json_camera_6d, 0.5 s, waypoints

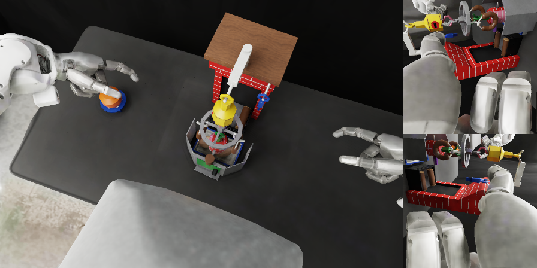R 309 42 625, -94 11 33, -26 43 -87, 93, tips -61 -46 198, -62 -154 196, -22 -77 96, -3 -81 91, 17 -87 82. L -189 -103 677, 78 61 16, 18 -45 87, 92, tips -56 52 197, -58 160 195, -17 82 97, 2 84 90, 22 86 82. Camera 875, 0 -32 -95
{"right": {"position": [0.309, 0.042, 0.625], "rotation": [0.233, 0.898, 0.374, -0.259, 0.428, -0.866], "gripper": 0.093, "thumb": [-0.061, -0.046, 0.198], "index": [-0.062, -0.154, 0.196], "middle": [-0.022, -0.077, 0.096], "ring": [-0.003, -0.081, 0.091], "little": [0.017, -0.087, 0.082]}, "left": {"position": [-0.189, -0.103, 0.677], "rotation": [-0.606, 0.650, 0.459, 0.179, -0.451, 0.875], "gripper": 0.092, "thumb": [-0.056, 0.052, 0.197], "index": [-0.058, 0.160, 0.195], "middle": [-0.017, 0.082, 0.097], "ring": [0.002, 0.084, 0.090], "little": [0.022, 0.086, 0.082]}}

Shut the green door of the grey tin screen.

{"done": true}
